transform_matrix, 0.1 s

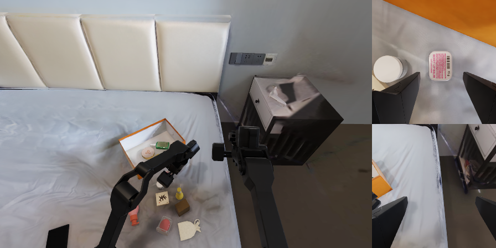R 355 -243 280, 75 -4 -65, -4 -100 2, 86. L 374 23 50, 19 31 -93, 85 -52 0, 53. Camera -62 -58 841, 70 1 -71, 2 -100 0
right matrix: 0.654 -0.045 0.755 0.355 -0.016 -0.999 -0.045 -0.243 0.756 0.017 -0.654 0.280; gripper: 0.086
left matrix: 0.486 0.853 0.188 0.374 0.795 -0.521 0.311 0.023 0.364 -0.002 -0.932 0.050; gripper: 0.053

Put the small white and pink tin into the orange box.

right matrix: 0.654 -0.045 0.755 0.355 -0.017 -0.999 -0.045 -0.243 0.756 0.016 -0.654 0.280
left matrix: 0.493 0.850 0.183 0.375 0.790 -0.526 0.314 0.024 0.363 -0.010 -0.932 0.046; gripper: 0.054
